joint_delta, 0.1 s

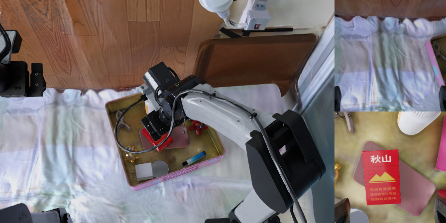R joints 34 91 64 -45 -1 0, 284 -34 111, 26 19 -95, 56 -83 -1, 83. L joints 13 77 99 -84 5 12, 275 278 325, 48 2 -88, 1 -100 -2, 98. Camera -116 -23 823, 53 -3 -85, -5 -100 0

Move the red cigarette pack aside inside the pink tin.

R516515505521503501499
